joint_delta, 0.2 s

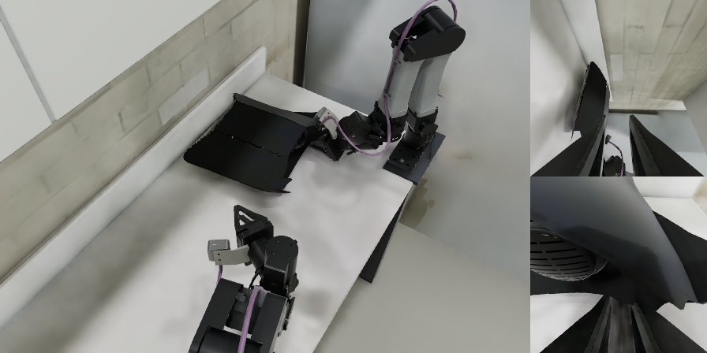R joints 54 95 7 43 41 32, 237 -263 18, 84 4 -54, 6 -100 3, 19. L joints -74 77 9 63 -46 -92, 197 146 182, 88 -47 -5, 4 -3 100, 25. Camera -146 564 974, 35 -52 -78, -83 -56 0

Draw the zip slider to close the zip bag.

R497502506499493504481 L500500500500500500501
